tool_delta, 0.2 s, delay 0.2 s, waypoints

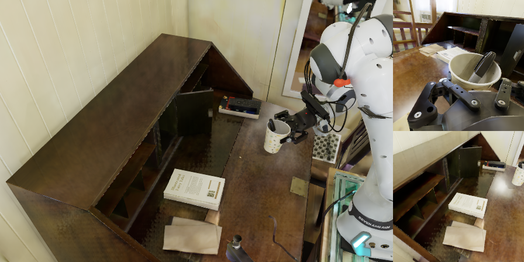R 302 786 849, -90 23 -37, -40 -10 91, 82. Camera 901, 0 67 74, 100 0 0

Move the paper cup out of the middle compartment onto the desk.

R474489463509500500501
